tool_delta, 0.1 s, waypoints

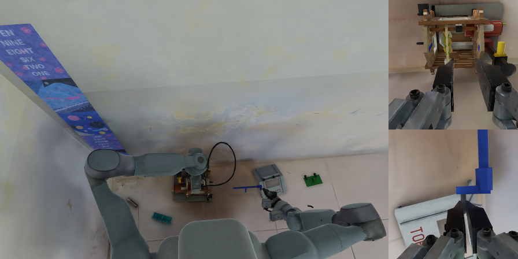R 393 1459 283, -27 71 65, -7 -69 72, 5. L -3 1253 292, 0 100 1, -100 0 -2, 22. Camera 1572, -1 91 41, 100 1 0

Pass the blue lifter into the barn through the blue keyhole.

R535514511484500497495 L500499499500501500499
